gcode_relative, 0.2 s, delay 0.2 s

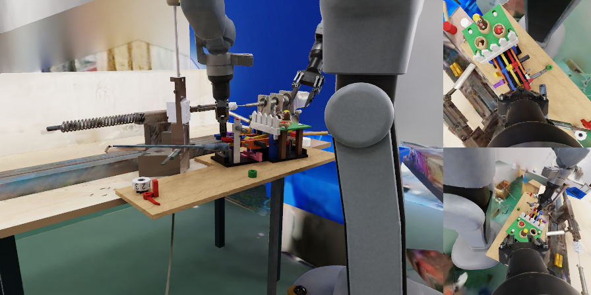R 205 -162 174, 18 62 -76, 98 -4 20, 44. L 363 55 84, 0 -11 -99, -42 90 -10, 0. Camera -71 926 307, 44 -86 -25, -89 -45 0

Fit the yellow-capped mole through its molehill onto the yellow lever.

T1 G91 G1 X5.6 Y3.3 Z0.6 A-5.1 B0.7 C6.1 S44.7
T2 G91 G1 X-0.9 Y1.0 Z-1.8 A0.2 B0.1 C-0.1 S0.0
